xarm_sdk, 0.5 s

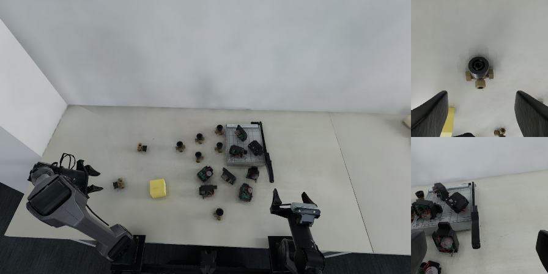R 179 -293 150, 96 0 -28, -4 -99 -13, 99. L 231 456 69, 23 -40 -89, 91 41 5, 60. Camera -94 -2 937, 54 2 -84, 4 -100 0
right.set_servo_cartesian([179.2, -293.2, 149.8, -155.2, -71.9, -25.9])
right.set_gripper_position(850)
left.set_servo_cartesian([231.4, 456.4, 68.5, 176.6, 27.2, 112.6])
left.set_gripper_position(513)

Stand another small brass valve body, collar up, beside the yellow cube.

right.set_servo_cartesian([179.3, -293.3, 150.0, -155.4, -71.9, -25.7])
left.set_servo_cartesian([234.7, 450.5, 52.1, 179.3, 30.8, 119.0])
left.set_gripper_position(520)
